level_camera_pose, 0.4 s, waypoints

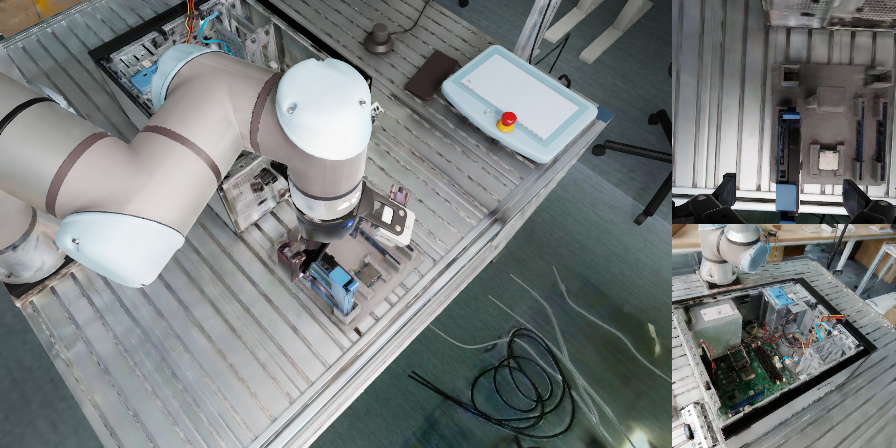R -11 566 245, -1 100 1, 71 0 70, 88. Camera 763, 0 89 46, 100 0 0
R497642311499600501571500570088

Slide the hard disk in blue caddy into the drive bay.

R496653313500600501572500569056
